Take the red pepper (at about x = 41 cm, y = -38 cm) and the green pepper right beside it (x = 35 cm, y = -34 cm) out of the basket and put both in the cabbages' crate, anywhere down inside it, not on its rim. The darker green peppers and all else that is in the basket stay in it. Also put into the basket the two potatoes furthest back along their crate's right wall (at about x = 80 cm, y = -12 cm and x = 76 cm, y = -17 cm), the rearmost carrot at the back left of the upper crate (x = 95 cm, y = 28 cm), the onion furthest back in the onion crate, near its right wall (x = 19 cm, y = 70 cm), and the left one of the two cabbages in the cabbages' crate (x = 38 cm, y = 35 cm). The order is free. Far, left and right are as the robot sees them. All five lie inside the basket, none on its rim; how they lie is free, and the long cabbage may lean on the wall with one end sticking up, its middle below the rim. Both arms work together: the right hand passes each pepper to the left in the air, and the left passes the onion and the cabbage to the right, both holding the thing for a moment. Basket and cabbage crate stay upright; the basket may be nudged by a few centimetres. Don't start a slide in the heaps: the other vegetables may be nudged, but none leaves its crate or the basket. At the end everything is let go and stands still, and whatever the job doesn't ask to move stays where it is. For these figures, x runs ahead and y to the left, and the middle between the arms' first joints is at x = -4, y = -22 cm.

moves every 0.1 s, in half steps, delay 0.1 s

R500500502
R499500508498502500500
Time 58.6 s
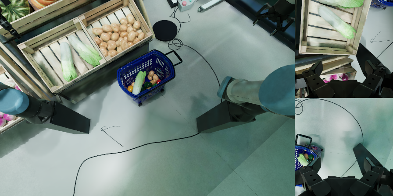C571 R642645391498600499574501432085 L339647386497600497574500433085

R495502516496506500500
R490502525496510500500
R485504533494512501500
R482506544492514499500
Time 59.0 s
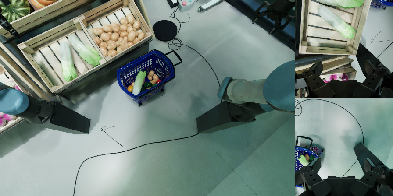C571 R641646395498600497570499429085 L339647386497600497574500433085

R479512552490516499500
R471516559490520497500
R464522565490522495500
R454528572487522493500
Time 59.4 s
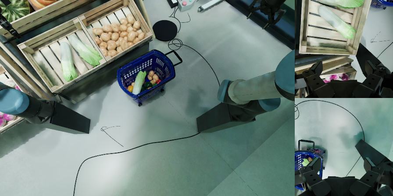C571 R636648406499600491561494421085 L339647386497600497574500433085

R447536579487524493500
R437544582487526491500
R427554583487528489500
R415564582487528487500
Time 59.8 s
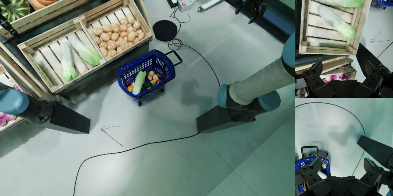C571 R625655421503599483547484413085 L339647386497600497574500433085

R403576581487528485500
R392586576488528481500
R384596569490528479500
R373606559492528477500
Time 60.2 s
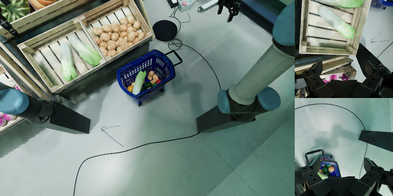C571 R606670435510596475528474408085 L339647386497600497574500433085

R366616548494528476500
R361626536496528474500
R357634523498528474500
R356640511498526474500
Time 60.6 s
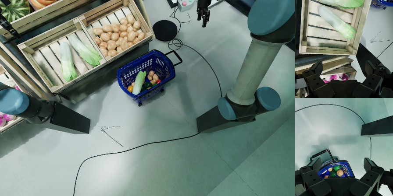C571 R581692443520593470507468405085 L339647386497600497574500433085

R357644495500524472500
R362646482504524472500
R369648467506522471500
R378646459508520473500
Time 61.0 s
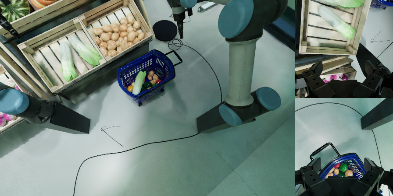C571 R555717441530590468487471405085 L339647386497600497574500433085

R385642450508518473500
R397636443508518475500
R408630440508516477500
R422622437508514479500
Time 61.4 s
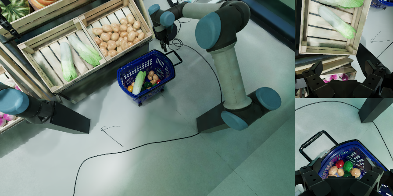C571 R536742431541586469472479406085 L339647386497600497574500433085

R432612438510512481500
R445598443509510483500
R455584450509508485500
R468566457507506489500
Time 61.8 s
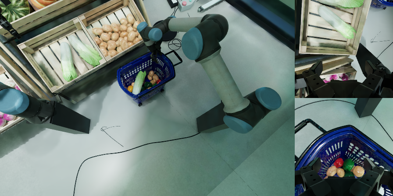C571 R524760422548583471464488407085 L339647386497600497574500433085

R479550466505504492500
R488532477
R495518488
R501508494
